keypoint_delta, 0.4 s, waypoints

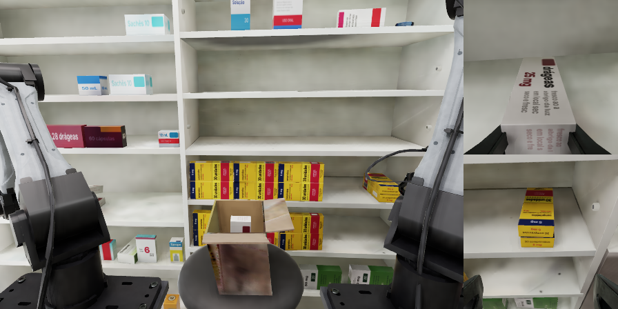R 414 217 553, 6 30 95, 100 1 -7, 78. L -459 293 723, 14 25 96, 99 1 -14, 35. Camera 368, 0 24 97, 100 1 0

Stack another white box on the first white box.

R500500500496500500505500500 L500502503493501502502502499
